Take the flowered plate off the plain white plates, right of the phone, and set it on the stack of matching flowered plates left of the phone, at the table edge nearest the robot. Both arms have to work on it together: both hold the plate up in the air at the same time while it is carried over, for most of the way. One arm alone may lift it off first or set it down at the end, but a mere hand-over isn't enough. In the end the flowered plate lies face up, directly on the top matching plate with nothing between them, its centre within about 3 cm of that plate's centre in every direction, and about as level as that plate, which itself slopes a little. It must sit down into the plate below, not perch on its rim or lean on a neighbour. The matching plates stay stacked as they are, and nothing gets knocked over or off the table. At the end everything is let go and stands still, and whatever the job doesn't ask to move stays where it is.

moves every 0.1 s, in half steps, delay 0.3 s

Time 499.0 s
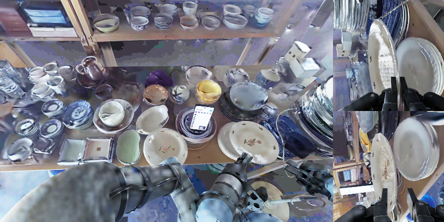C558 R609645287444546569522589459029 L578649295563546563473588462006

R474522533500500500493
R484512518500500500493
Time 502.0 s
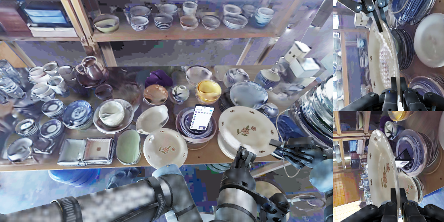C558 R583618296427543553531590470007 L558617290543543579484590459006

R374494517500468497494 L387496492500468497493
R372510518500468497494 L388512495501468496493
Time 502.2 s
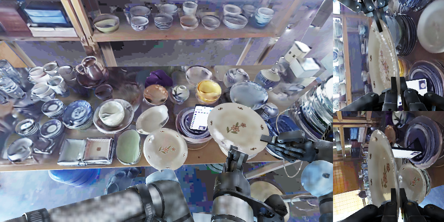C558 R572614298422542546534591475007 L549613289535543584489590459006

R372518518500468497494 L388520495500468497493
R379542517500470497494 L395544496501472496493
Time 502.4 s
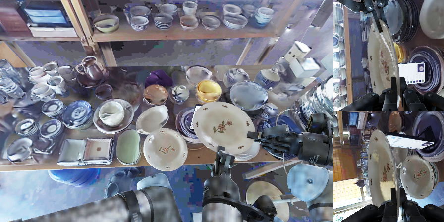C558 R559612300417543536538590480007 L536612288524542588495591458006

R386558515498472496494 L400560495501472496493
R410588512498478493494 L423590497500478494493
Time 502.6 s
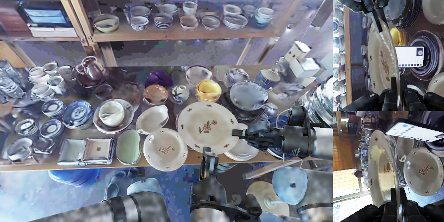C558 R547613301414544528541590484007 L526614288516541590500591458006

R428602509499482492494 L440604498500482494493
R452604506498488493494 L460604500498488493493
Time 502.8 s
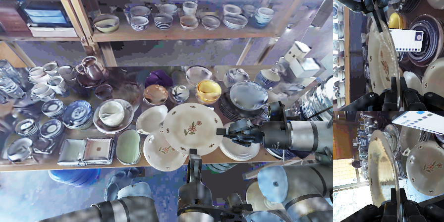C558 R539616302413544522542590487007 L519617287510541591504591458006

R462590504498490493494 L466592499500490494493
R476566503498494496494 L479566500500494494493
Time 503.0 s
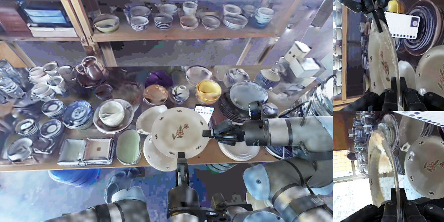C558 R531624304413546516545589490007 L512624287505541591509591459006

R482550500 L483550501500494497493
R492526501 L492524501
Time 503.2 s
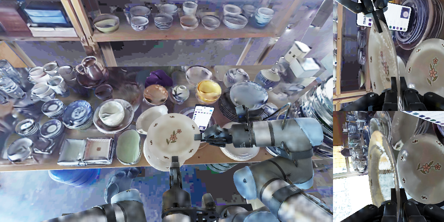C558 R526635304413548512548588492007 L508636287502541591513590459006

R496512499 L496512502
hold
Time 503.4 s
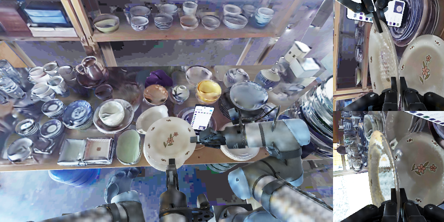C558 R524639305413549511549587493007 L506640286501541591515590459006

hold
hold
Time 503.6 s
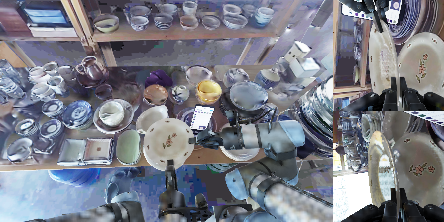C558 R524641305414549511549587493007 L506642286500541591515590459006

hold
R501500498498498499522
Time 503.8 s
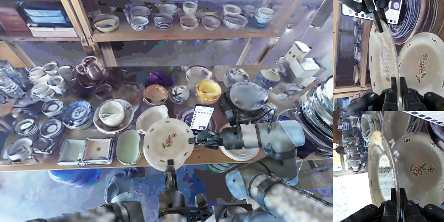C558 R524641305414549511549587493007 L506642287500541591515590459006

R501500498498498499522
R501500498498498499522
R503498500500500500510
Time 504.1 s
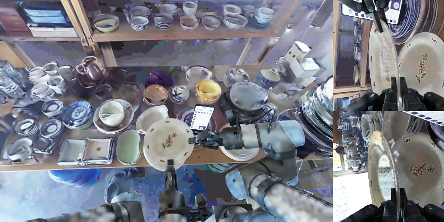C558 R524641305414549511549587493007 L506642287500541591515590459006

R524486497
R545474494
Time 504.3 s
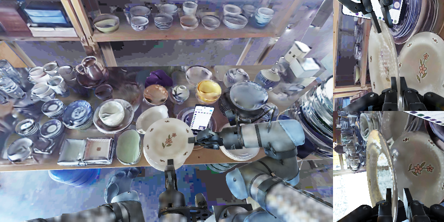C558 R524641304414550510549587493028 L506642287500541591515590459006

R558462495
R556464493
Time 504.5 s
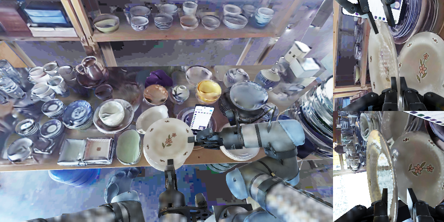C558 R524641304414550510549587492028 L506642287500541591515590459006

R535476496
R515490498
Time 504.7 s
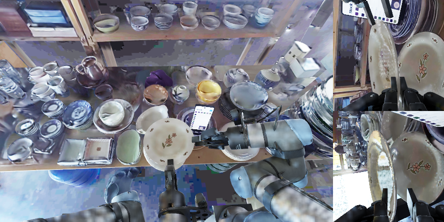C558 R529638304414550510550587492028 L506642287500541591515590459006

hold
hold
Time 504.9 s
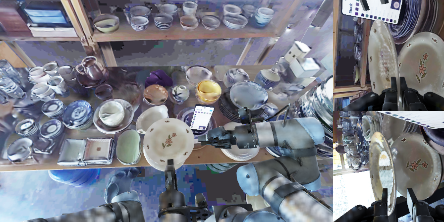C558 R534635303414550510549587493028 L506642287500541591515590459006

hold
hold
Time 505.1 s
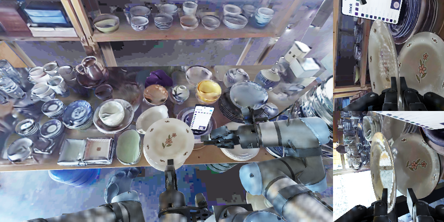C558 R534635303414550510549587493028 L506642287500541591515590459006

L498514499498502509493
L496528499494502516493
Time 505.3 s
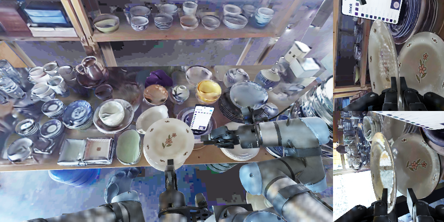C558 R534635303414550510549587493028 L506642287500541591515590459006

L491552498488502529493
L489566498484500534493
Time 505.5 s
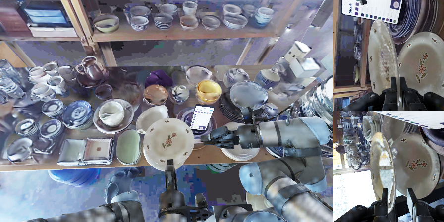C558 R534635303414550510550587492028 L506642287500541591514590459006

L493568499486500531493
L496562502490500523493
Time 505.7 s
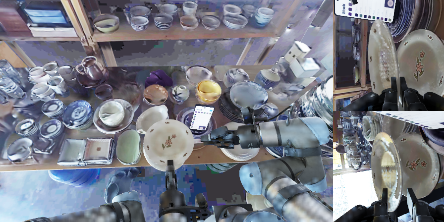C558 R534635303414550510550587493028 L505646287497544590507590456006

L500544503495500512493
L500532506498500506493
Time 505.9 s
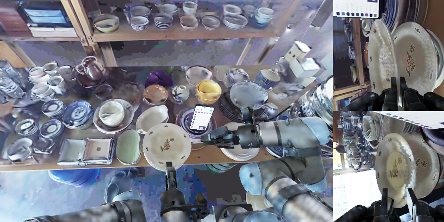C558 R534635303414550510550587493028 L504653286492548587497587451006

L502522504
L502520504
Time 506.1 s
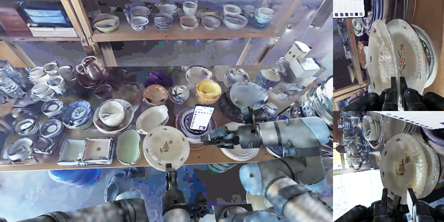C558 R534635303414550510550587493028 L504658287490550586492586450006

L502512501
L500504500
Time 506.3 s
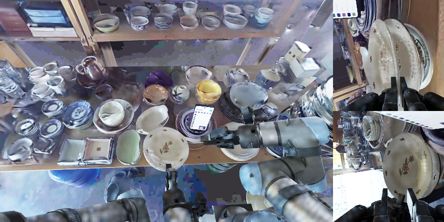C558 R534635303414550510550587493028 L504659287489550586492586450006

hold
hold
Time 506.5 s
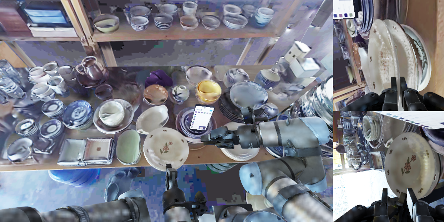C558 R534635303414550510549587493028 L504661287490550586492586450006

L500496503493500499514
L500492506487500499514
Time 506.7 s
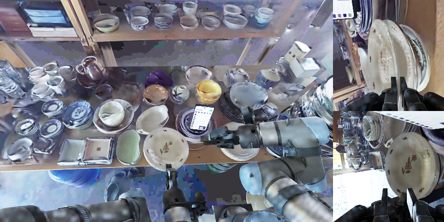C558 R534635303414550510549587493028 L504661287489550586492586450006

L500492503482498500514
L501494498482498500506
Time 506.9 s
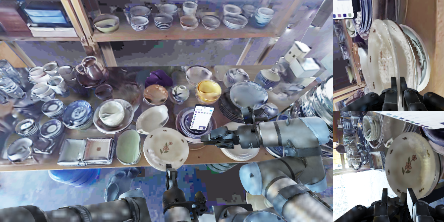C558 R534635303414550510549587493028 L504661287489550586492586449006

L501498496480496498500
L500498497479498497500
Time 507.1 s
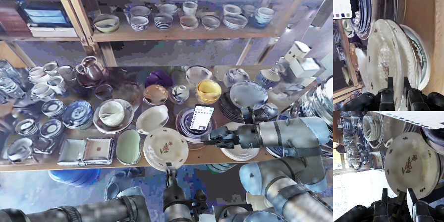C558 R534635303414550510549587493028 L504661288489555583492583444020

L501498493479496497500
L501494490479498497500
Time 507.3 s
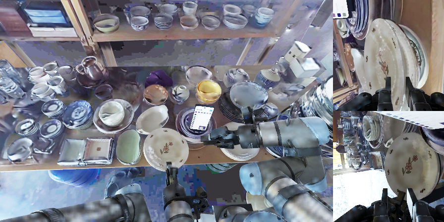C558 R534635303414550510549587493028 L504660287489559580493580440020

L505494483486498498500
L503492479493500499500
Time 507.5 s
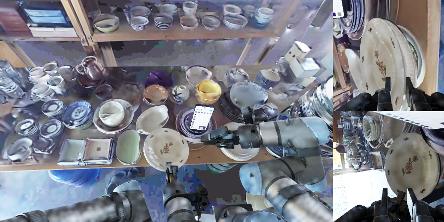C558 R534635303414550510549587493028 L504660287488564576494576435021

L503492476497500500500
L503490476
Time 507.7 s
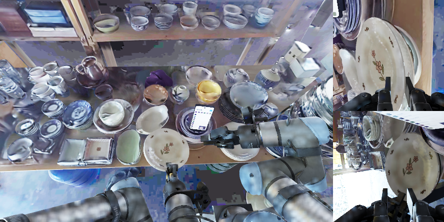C558 R534635303414550510549587493028 L504660286488569571495571430021

L504486474
L505482470497500500500
